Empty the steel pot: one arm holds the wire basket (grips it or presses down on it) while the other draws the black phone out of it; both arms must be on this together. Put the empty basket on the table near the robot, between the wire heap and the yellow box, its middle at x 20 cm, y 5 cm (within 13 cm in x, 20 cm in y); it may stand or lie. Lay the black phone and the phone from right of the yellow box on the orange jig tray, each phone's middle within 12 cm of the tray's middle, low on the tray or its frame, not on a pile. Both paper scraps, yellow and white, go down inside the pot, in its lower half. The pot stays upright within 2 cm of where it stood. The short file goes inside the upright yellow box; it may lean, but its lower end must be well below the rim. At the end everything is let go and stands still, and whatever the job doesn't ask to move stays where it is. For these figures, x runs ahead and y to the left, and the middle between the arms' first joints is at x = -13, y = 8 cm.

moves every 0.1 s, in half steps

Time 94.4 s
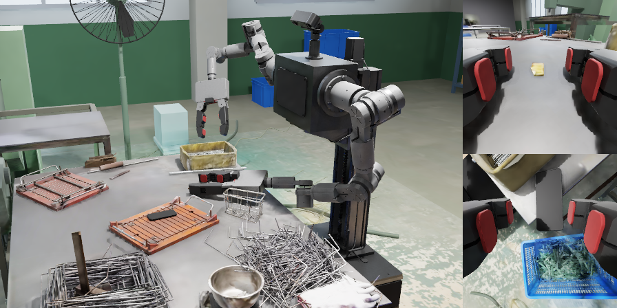C520 R473694862502586449407521532106e532585894 L462706729404511526526505596106e609678648

hold
hold
hold
hold
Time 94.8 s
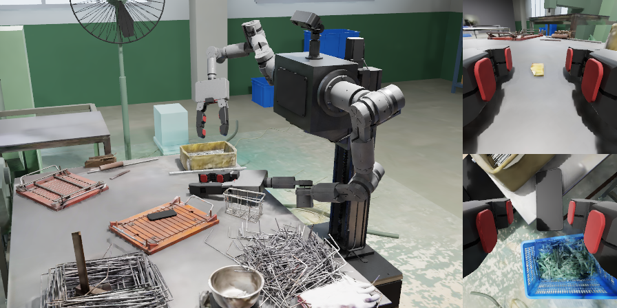C520 R473694862502586449407521532106e532585894 L462706729404511526526505596106e609678648

L498500499
L496500499
L496502500
L496502500
L494502498e509498510
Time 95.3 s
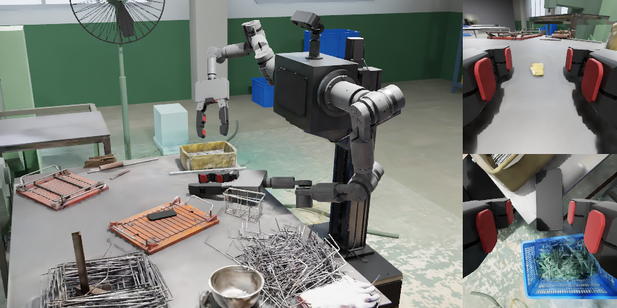C520 R473694862502586449407521532106e532585894 L461706729404511526526505596106e609678649

L494502498e510496512
L497502501
L497502501
hold
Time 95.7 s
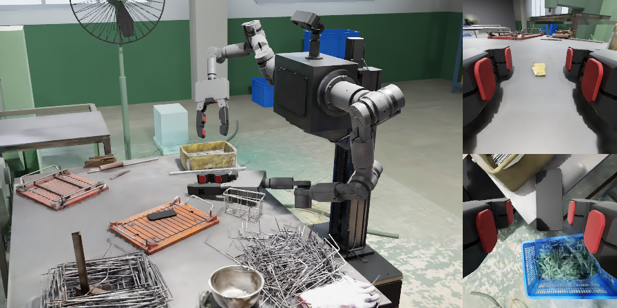C520 R473694862502586449407521532106e532585894 L460707729404511526526505596106e609678650

L498504499
L500506500
hold
L500504500
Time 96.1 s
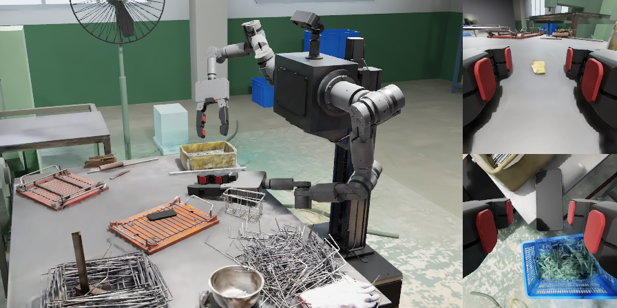C520 R473694862502586449407521532106e532585894 L460708729404511526526505596106e609678650

L498504499
L500500500
L500500500
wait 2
L500502500
L500504500
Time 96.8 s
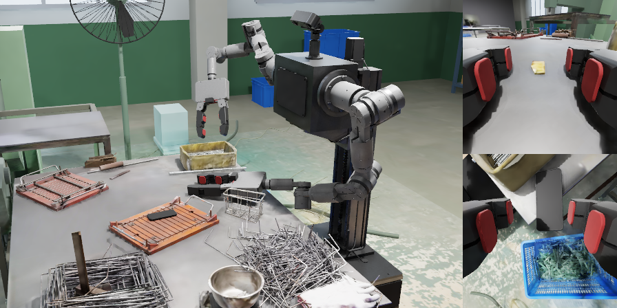C520 R473694862502586449407521532106e532585894 L460708729404511526526505596106e608678650

L500506500
L500500500
L500500500
hold
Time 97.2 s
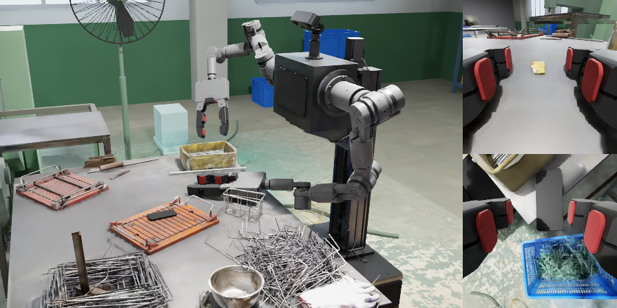C520 R473694862502586449407521532106e532585894 L460708729404510526526505596106e608678650

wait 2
L501500498500500500495
L503500499500500500495
L503500499498500499493
L501500498498500499493
